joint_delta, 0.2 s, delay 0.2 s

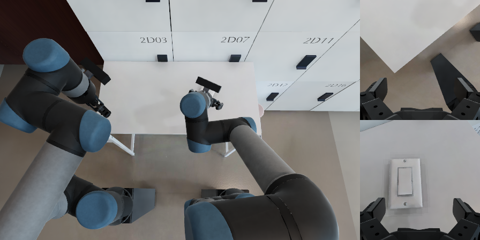R joints -173 -88 139 -168 -110 30, 444 -139 133, 47 -28 -84, -46 -88 3, 85. L joints -203 -117 116 -90 -90 17, 330 255 308, 0 0 -100, -64 -77 0, 85. Camera 68 -34 960, 32 2 -95, 1 -100 -1

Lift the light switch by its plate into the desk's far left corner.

R563561550338461522500
